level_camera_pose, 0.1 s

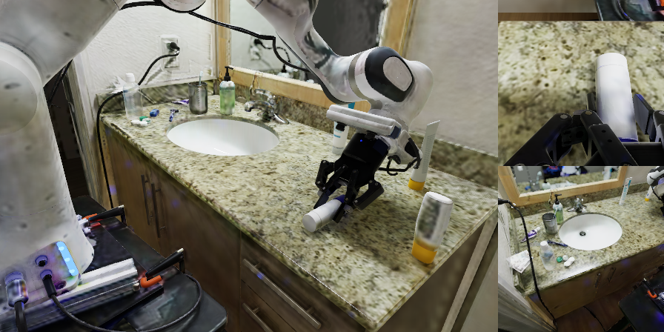R 160 351 531, -54 70 -46, -64 1 77, 41. Camera 373, 1 43 90, 100 -2 0
R540588383446570454436501577041

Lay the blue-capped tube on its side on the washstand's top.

R542580384446571456437500578053
